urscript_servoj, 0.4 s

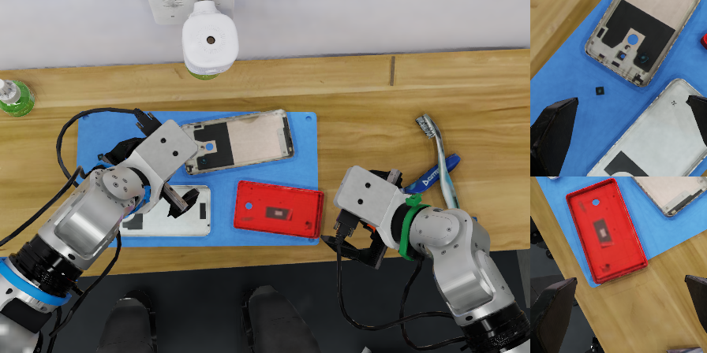R joints -13 -48 19 -11 9 37 50, 244 -138 81, 25 55 -80, 90 -43 -1, 79. L joints -39 31 -38 3 -21 58 -18, 296 81 53, 38 -35 -85, -72 -70 -4, 80. Camera 144 9 864, 18 -6 -98, 1 -100 6
servoj([-0.2206, -0.8446, 0.3230, -0.1929, 0.1516, 0.6452, 0.8693]) # right
rq_move(3) # right
servoj([-0.6879, 0.5410, -0.6693, 0.0538, -0.3671, 1.0102, -0.3078]) # left
rq_move(1) # left

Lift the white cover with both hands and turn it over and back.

servoj([-0.3999, -0.7026, 0.5305, -0.2108, 0.0593, 0.7917, 0.8408]) # right
rq_move(1) # right
servoj([-0.6928, 0.7243, -0.7348, 0.0001, -0.3608, 0.8308, -0.5112]) # left
rq_move(0) # left
